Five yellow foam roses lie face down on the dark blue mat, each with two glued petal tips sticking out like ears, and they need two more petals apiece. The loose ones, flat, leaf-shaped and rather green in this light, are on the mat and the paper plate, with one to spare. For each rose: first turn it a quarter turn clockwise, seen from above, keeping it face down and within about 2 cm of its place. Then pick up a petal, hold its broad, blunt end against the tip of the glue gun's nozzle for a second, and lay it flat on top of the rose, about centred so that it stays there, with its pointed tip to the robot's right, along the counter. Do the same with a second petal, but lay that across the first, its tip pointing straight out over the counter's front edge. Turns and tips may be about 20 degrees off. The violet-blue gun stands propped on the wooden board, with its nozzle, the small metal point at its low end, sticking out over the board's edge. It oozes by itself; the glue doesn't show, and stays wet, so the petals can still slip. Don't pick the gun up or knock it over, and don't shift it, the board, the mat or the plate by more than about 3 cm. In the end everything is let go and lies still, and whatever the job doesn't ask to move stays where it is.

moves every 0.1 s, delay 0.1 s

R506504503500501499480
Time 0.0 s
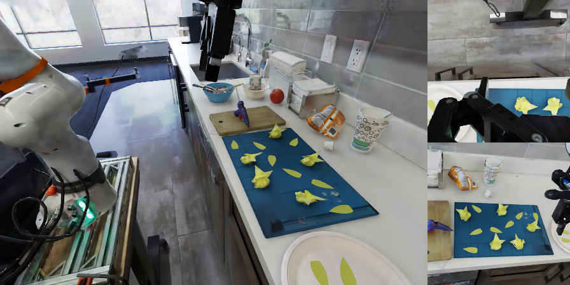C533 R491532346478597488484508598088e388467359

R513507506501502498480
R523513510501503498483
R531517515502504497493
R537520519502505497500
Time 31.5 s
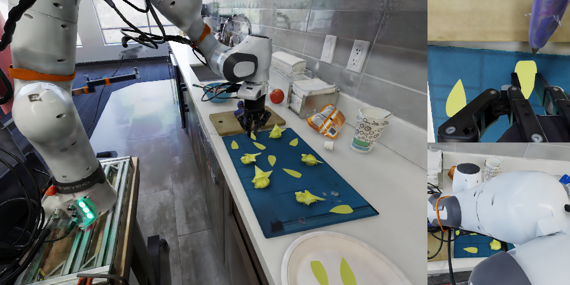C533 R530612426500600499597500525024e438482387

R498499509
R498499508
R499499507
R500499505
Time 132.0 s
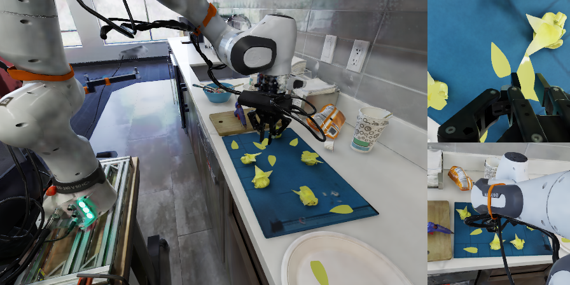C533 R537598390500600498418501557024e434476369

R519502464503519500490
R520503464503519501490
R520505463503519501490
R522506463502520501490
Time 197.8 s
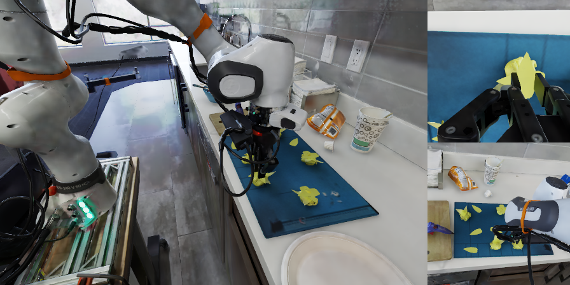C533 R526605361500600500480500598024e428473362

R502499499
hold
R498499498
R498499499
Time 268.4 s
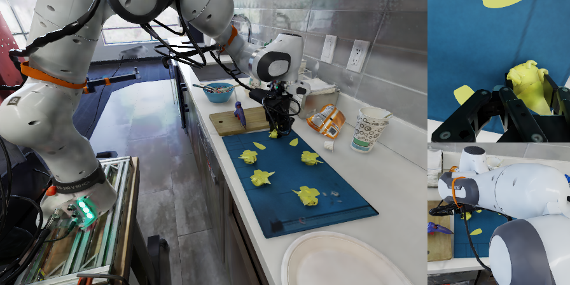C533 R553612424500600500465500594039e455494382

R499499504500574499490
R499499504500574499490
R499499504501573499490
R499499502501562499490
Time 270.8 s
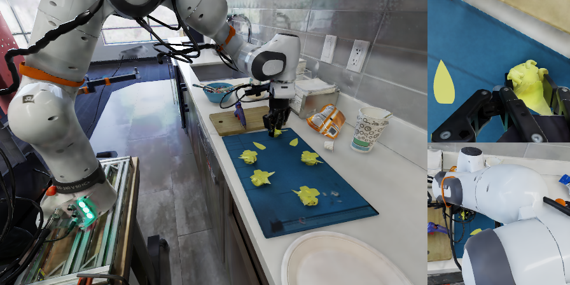C533 R552612426501600499580500560038e451494390

R500500500500500501522
R500500500500500501522
R500500500500500501515
R500500500500500500506
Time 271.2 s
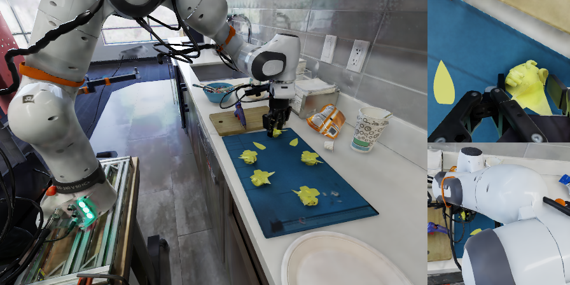C533 R552612426500600499580500560057e451494390

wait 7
R501492500
R501484500
R501473500500499500500
R499463498500498501500
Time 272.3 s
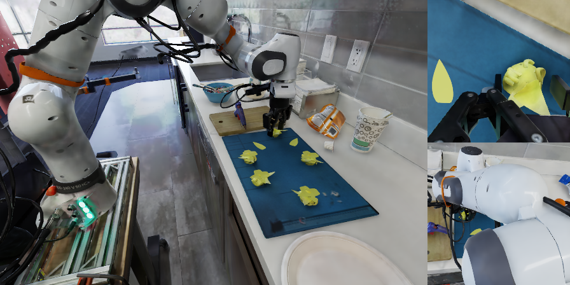C533 R553611427501600500580499560060e451494390

R498465496500489501500
R498470494500481501500
R499479492499475501500
R500485491499473502500
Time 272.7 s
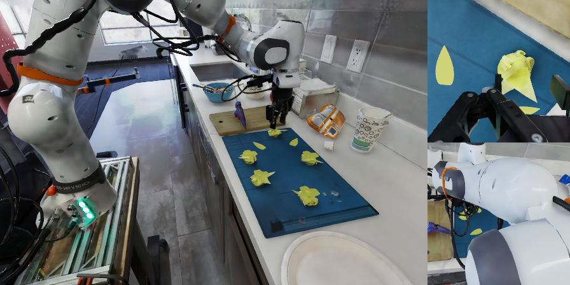C533 R554603427502600501574498568060e449492388

R501489491498471502500
R503490490498471501500
R505491489498470501500
R506492489498470500500
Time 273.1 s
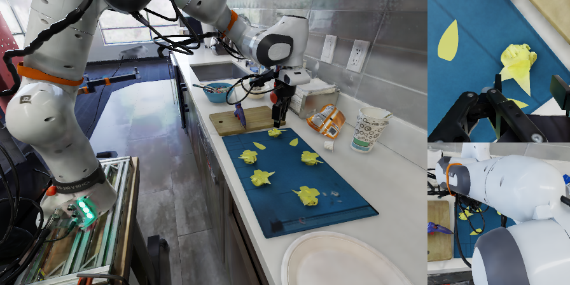C533 R556600425501600502553498585060e450491387

R507493489498470500500
R507494489497470500500
R508496489497470501500
R508497489497470501500
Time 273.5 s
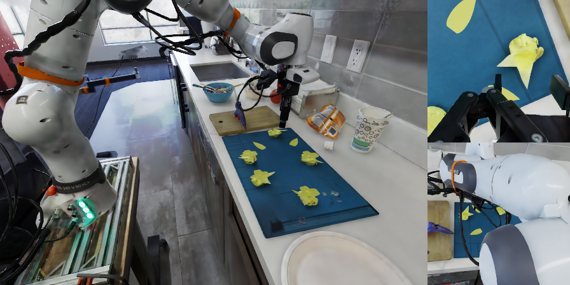C533 R558599423501600502527498596060e451491384

R510499489497470500500
R511500489497470500500
R511501489497470500500
R511501490498470500500
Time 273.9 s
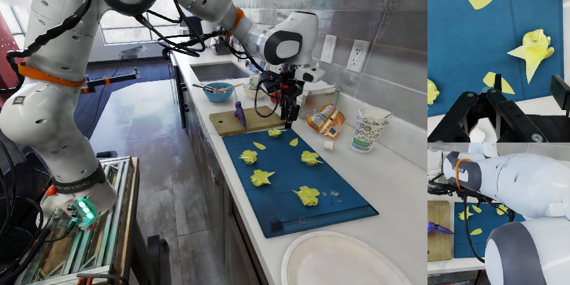C533 R560598420501600502498498600060e452492383

R511501490498470500500
R511502489498470500500
R511502489497470500500
R511503489497469500500
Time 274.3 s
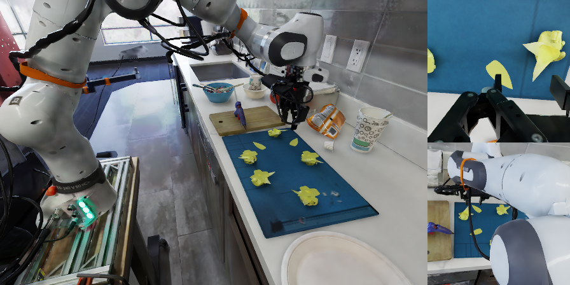C533 R563599418501600502470498595060e454494381

R511504490497469500500
R511504491497470500500
R511505491498470500500
R511506491498470500500
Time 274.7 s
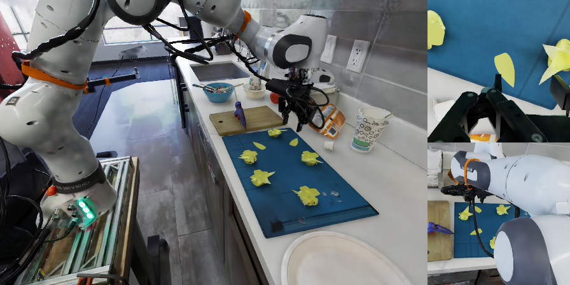C533 R565600416500600502444499583060e456496379

R510508492498471500500
R509509492497471500500
R508514494497479500500
R507517495498487500500
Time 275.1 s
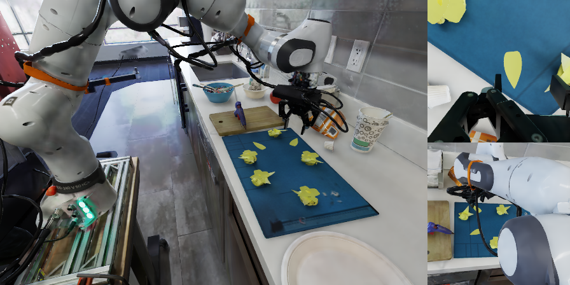C533 R567603414500600502423499564060e459498378

R506519496498493500500
R507513496498496499500
R508511497498497498500
R508509498499497498500
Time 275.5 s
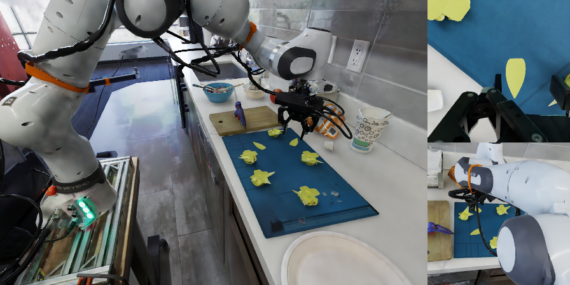C533 R567608413498600501420498559060e461501378

R508509498499497498500
R508509498499497497500
R508507499499498497500
R507507499499498497500
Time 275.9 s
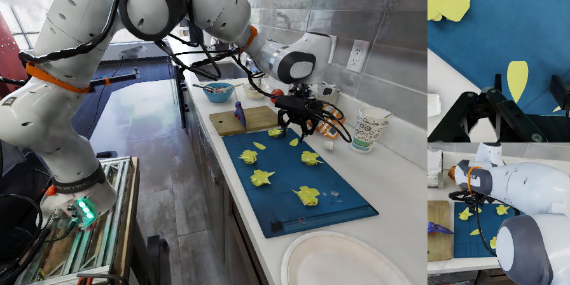C533 R567611413498600501419497559060e462502378

R507507498499498498500
R506506498498498498500
R507504498498498498500
R507502498499498497500
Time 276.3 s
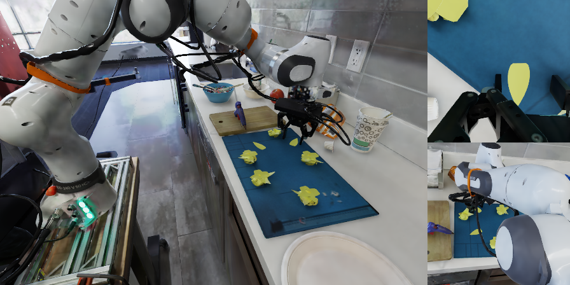C533 R567613413498600501419497559060e462503378

R508500499499498497500
R507500499499498497500
R506500498499498498500
R505500498
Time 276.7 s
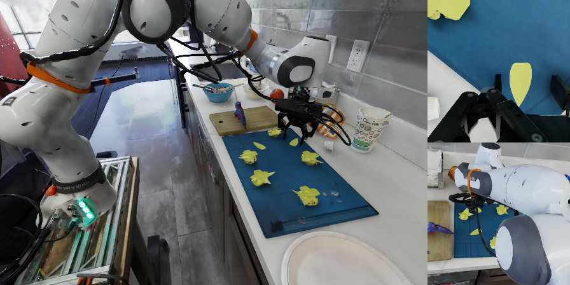C533 R567613413499600501419498559060e462503378

R504500499
R503500500
hold
hold
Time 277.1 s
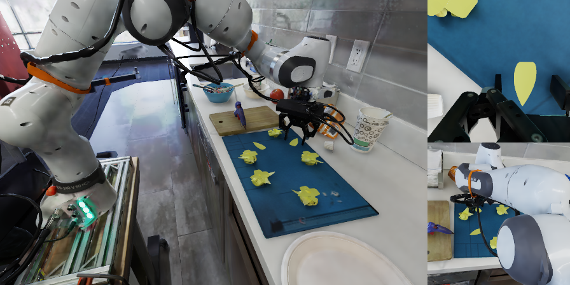C533 R569613413500600501418499558060e463503377

hold
hold
hold
R499500499499500500460
R499500499499500500460
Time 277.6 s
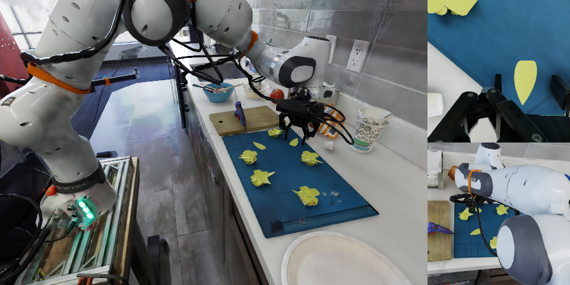C533 R569613413500600501418499558059e463504377

R499500500499500500460
R499500500500500500460
R499500500500500500463
R499500500500500500472
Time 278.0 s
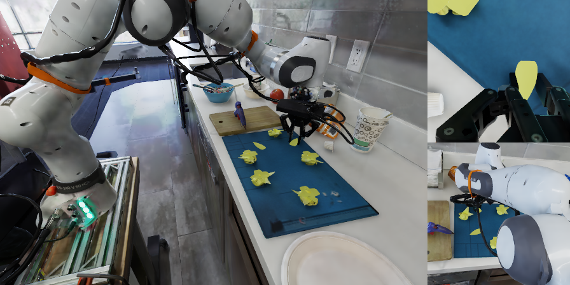C533 R569613413500600500418500557026e463504377

R498500500500500500476
R499500500500500500476
R498500500500500500476
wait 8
R498493500
R498485500
R497473500500501500490
R496462500500502500490
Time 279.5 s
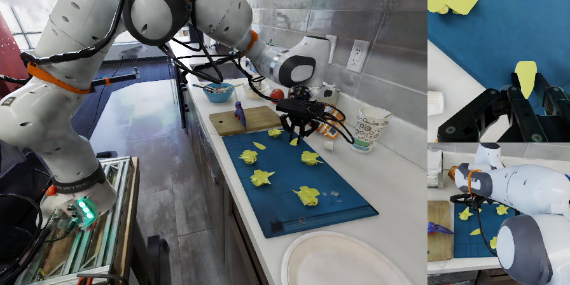C533 R569612413500600500418500557024e462503377

R490462500500511501490
R484466501500519502490
R478475502500525503490
R475482503500528503490
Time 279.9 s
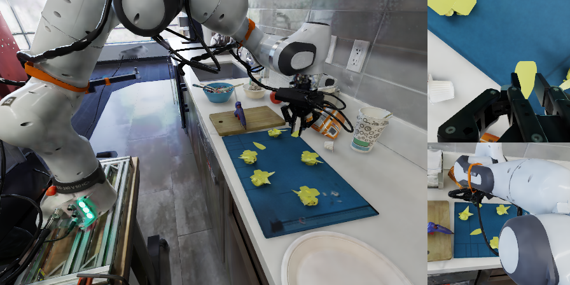C533 R569603414502600500424502565024e459499377

R473487502500529503490
R472489502501529502490
R473490503501530502490
R474490503501530501490
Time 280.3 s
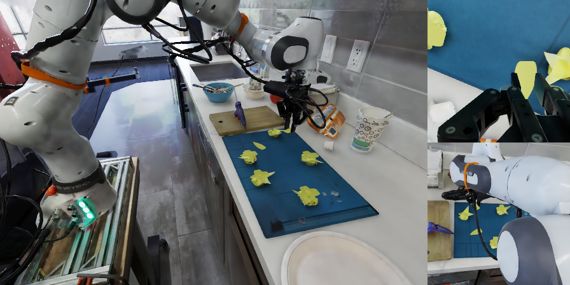C533 R562601416501600499445501583024e455494379

R475491504501530500490
R476492504501530500490
R476493504502530500490
R476494504502530500490
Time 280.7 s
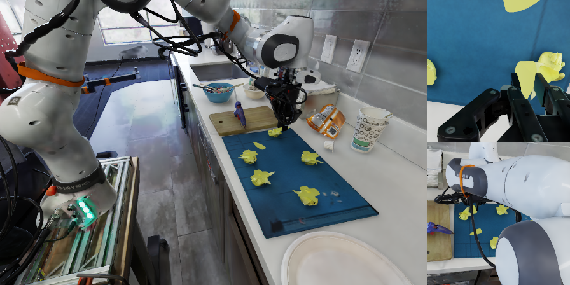C533 R556600417500600498471502596024e451490380

R476494504502530500490
R476494505502530500490
R476493506502530500490
R476493506501530500490
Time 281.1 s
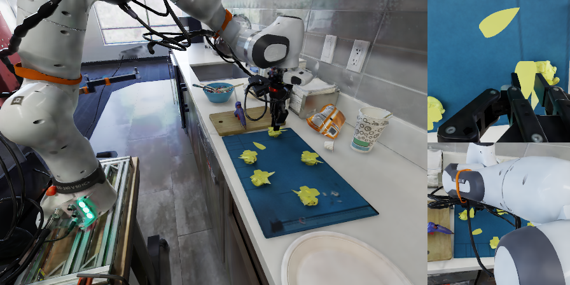C533 R549600418500600499500501600024e446486380

R476493506501530500490
R476494506502530500490
R477495506502529500490
R477495506502529500490
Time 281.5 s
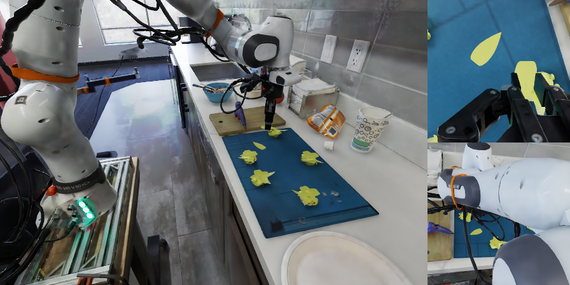C533 R543600420500600498529502596024e442483381

R477496506502530500490
R477497507502530500490
R478499507502530500490
R478501507502530500490
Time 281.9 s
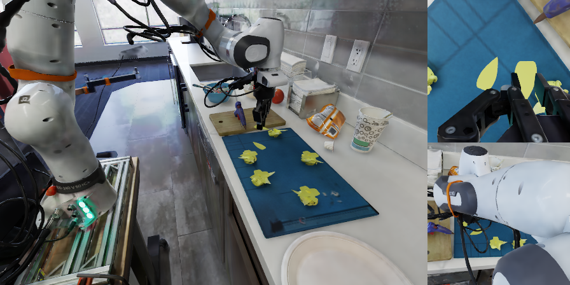C533 R536601422500600498555501583024e438481382

R481505507502529500490
R484508506502529500490
R489512506502521500490
R493515505502513500490
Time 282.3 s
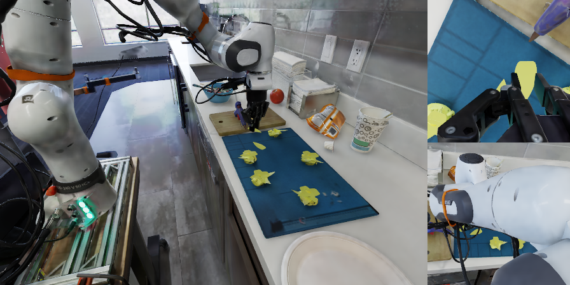C533 R531604423500600498576501565024e436480382

R497515505502507500490
R500511504502504501490
R501510506501503501490
R502508508
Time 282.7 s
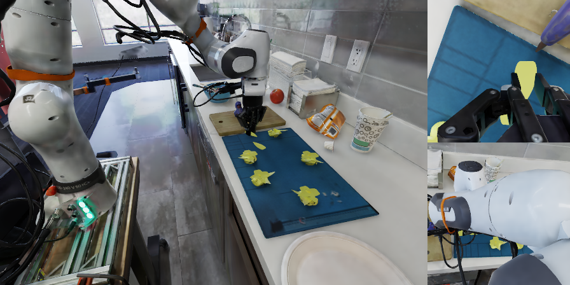C533 R528608423501600499580500560024e436480383

R502508510
R502508510
R501506511
R500504511
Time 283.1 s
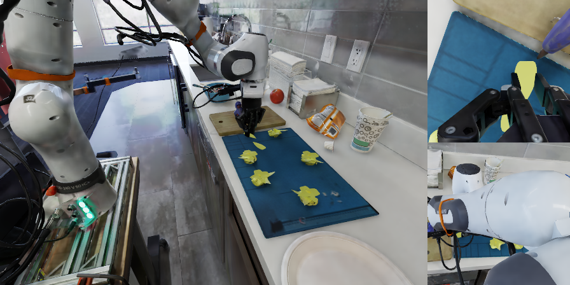C533 R527611424500600498580501560024e437480384

R501502511
R502501509
R503500507
R504500505
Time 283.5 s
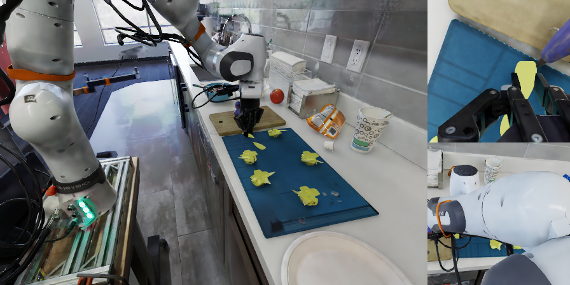C533 R526611426500600498580501560024e437481385

R504500505
R504501505
R504501504
R504500503
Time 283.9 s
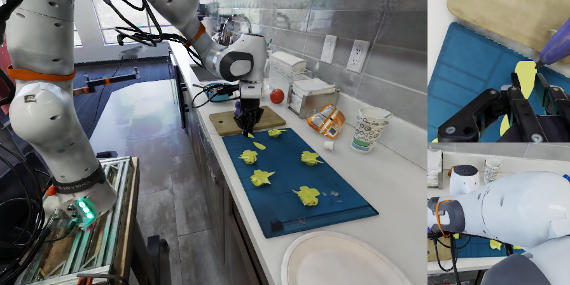C533 R526611427500600499581500559024e437481385

R504500502
R502500501
hold
hold
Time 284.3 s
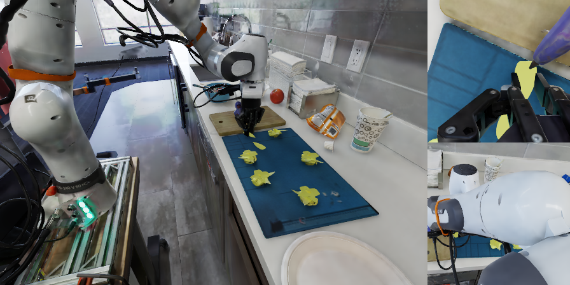C533 R527612427500600500581500558024e437481385

hold
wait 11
R501496500
R502494501501500499490
R502493501
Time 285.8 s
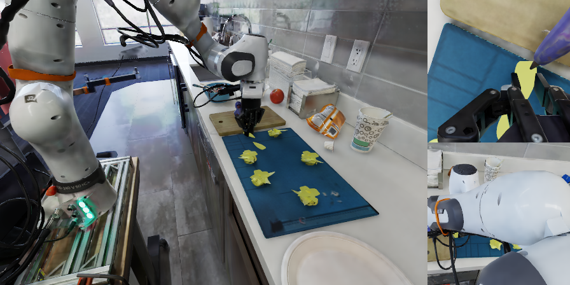C533 R527612427500600499581501558024e437481385

R502492501
R501491501501500498490
R501492501
R500493500
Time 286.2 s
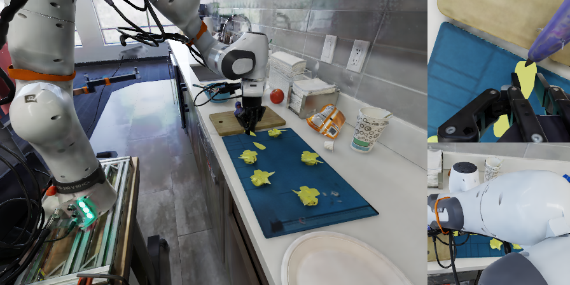C533 R528610428501600500581499558024e437481385

R499496499
R499497499
R499498499
R499498499
R499498499
R498498499
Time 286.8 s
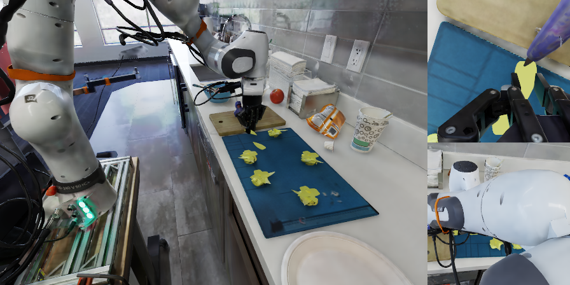C533 R529609428501600500581499558024e437481385

R498499499
R498500499
R498500499
hold
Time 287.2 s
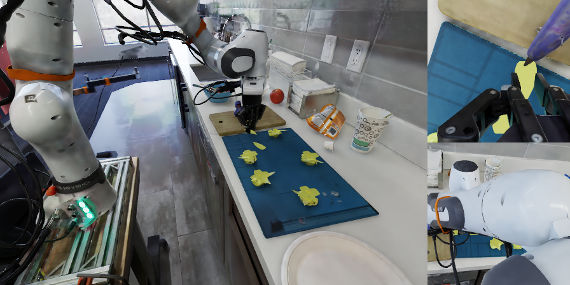C533 R528608428502600500581498558024e436480385

hold
hold
hold
hold
hold
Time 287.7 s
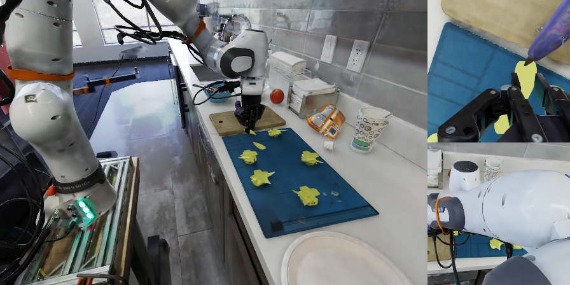C533 R528608428501600500581499558024e436480384

hold
hold
hold
hold
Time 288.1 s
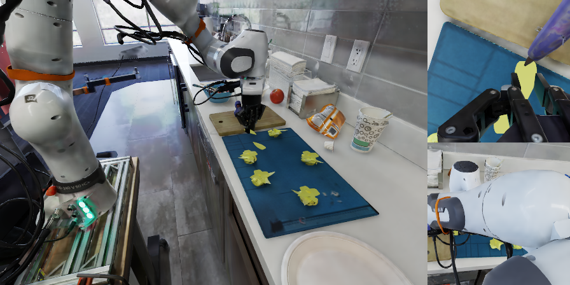C533 R528608428502600501581498558024e436480384

hold
hold
hold
hold
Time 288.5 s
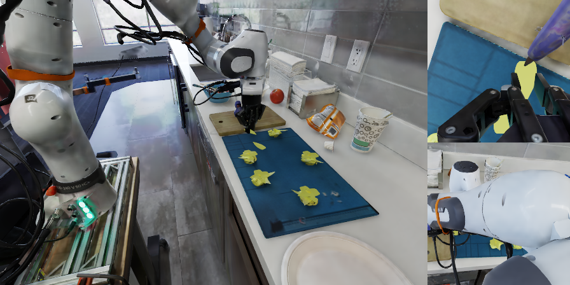C533 R528608428502600501581498558024e436480384

hold
R502503500
R504505500500499501490
R505507497
R507509493
R510507490
R513505488
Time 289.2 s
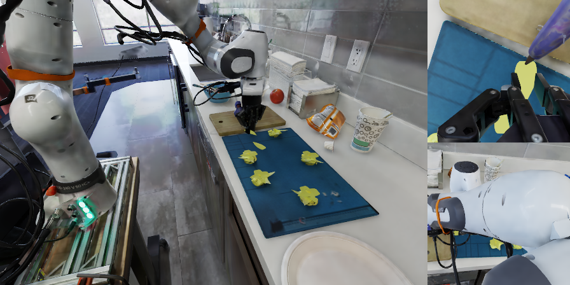C533 R528609427502600500582498558024e436480384

R514496489500499501490
R513487491500498502490
R514477495500500502490
R512469497500502503490
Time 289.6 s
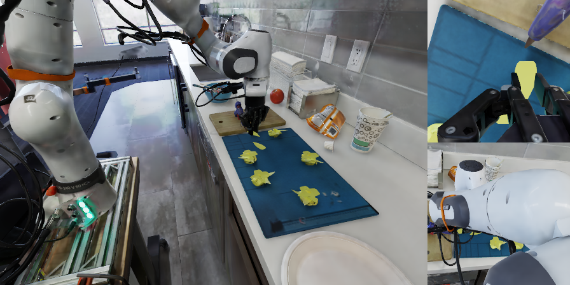C533 R531608424502600500582498557024e437480384

R519470500500507503490
R525475503500512503490
R531485505500516503490
R535494507500517503490
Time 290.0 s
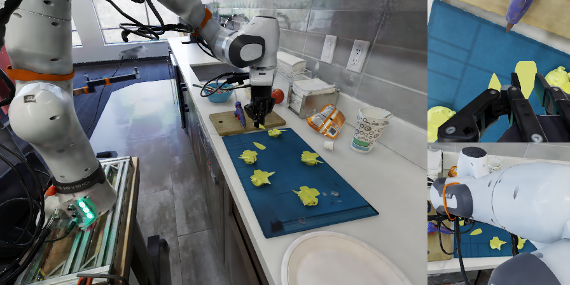C533 R537599424503600500586497551024e436480383

R538504509500518503490
R537510510500517504490
R529511509500513504490
R525514509501512504490
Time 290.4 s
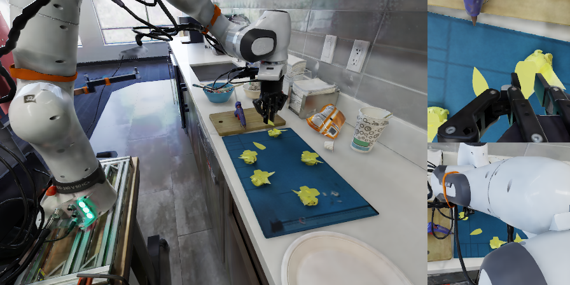C533 R545597425503600499593497535024e441484385

R520515508501512504490
R517515507501511504490
R512515506501509504490
R508515506501507504490
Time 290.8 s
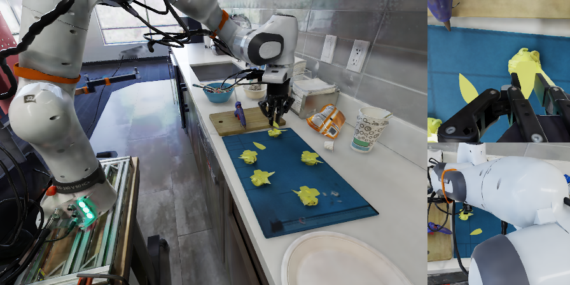C533 R551600426503600499597497525024e445488388

R505514505501505504490
R503512505501504503490
R503512504501503503490
R503512504501502503490
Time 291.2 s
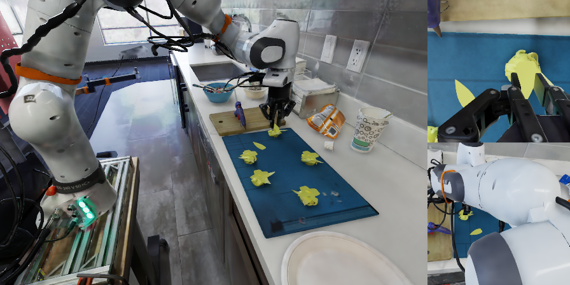C533 R552603426502600498598498520024e447490389

R503510505501501502490
R504508505
R504507505
R505506505
